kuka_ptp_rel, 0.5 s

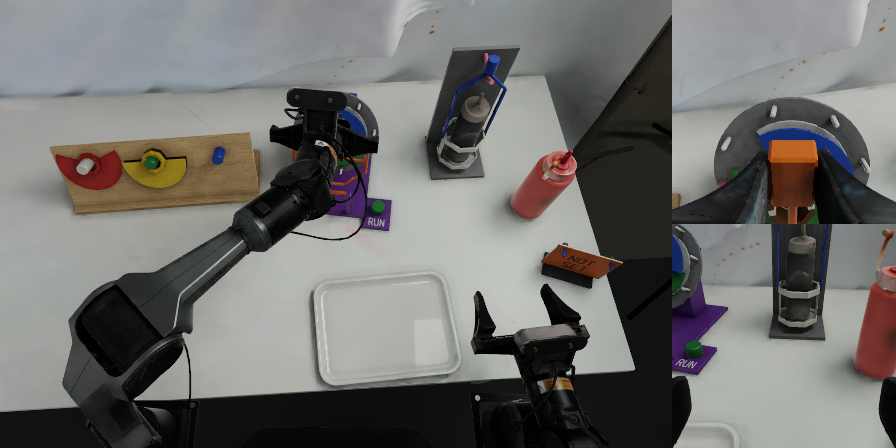R joints 3 0 0 11 20 -12, 179 -281 181, 97 8 -25, 9 -100 1, 100. L joints -45 111 -93 54 36 -70, 461 -3 261, 86 -14 -50, -16 -99 0, 22. Camera -5 -8 871, 42 0 -91, -2 -100 -1

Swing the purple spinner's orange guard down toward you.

L: PTP_REL {A1 -5.49, A2 -8.11, A3 8.24, A4 -4.59, A5 5.90, A6 0.21}
L: GRIP(11.4)
